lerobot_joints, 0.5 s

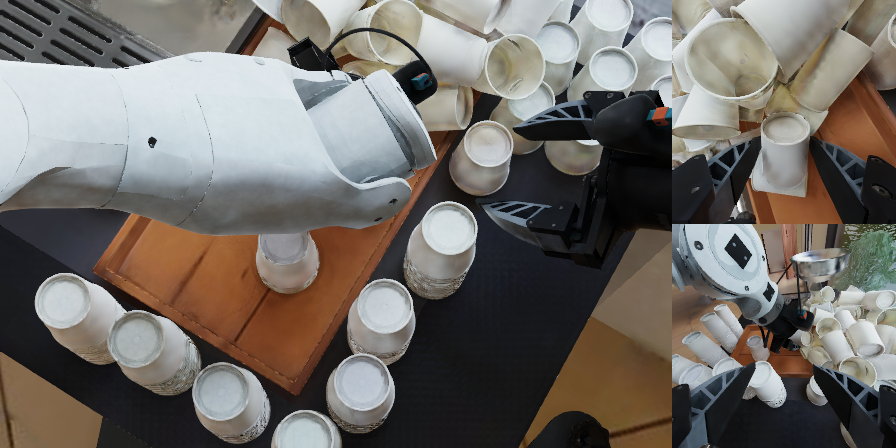R joints -29 -31 17 -98 57 24 42, 429 -60 188, 12 81 -57, 96 -25 -15, 70. L joints -4 -69 38 -89 -111 39 41, 507 99 58, 47 11 -88, -65 -63 -42, 53. Camera 143 28 959, 27 5 -96, 19 -98 0
{"right_j1.pos": -28.8, "right_j2.pos": -30.6, "right_j3.pos": 16.6, "right_j4.pos": -98.1, "right_j5.pos": 57.0, "right_j6.pos": 24.3, "right_j7.pos": 42.2, "right_grip.pos": 87, "left_j1.pos": -3.8, "left_j2.pos": -69.4, "left_j3.pos": 38.0, "left_j4.pos": -88.6, "left_j5.pos": -111.3, "left_j6.pos": 38.9, "left_j7.pos": 40.9, "left_grip.pos": 66}

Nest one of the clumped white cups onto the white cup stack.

{"right_j1.pos": -28.8, "right_j2.pos": -30.6, "right_j3.pos": 16.6, "right_j4.pos": -98.1, "right_j5.pos": 57.0, "right_j6.pos": 24.3, "right_j7.pos": 42.2, "right_grip.pos": 89, "left_j1.pos": -3.8, "left_j2.pos": -69.4, "left_j3.pos": 38.0, "left_j4.pos": -88.6, "left_j5.pos": -111.4, "left_j6.pos": 38.8, "left_j7.pos": 40.9, "left_grip.pos": 56}
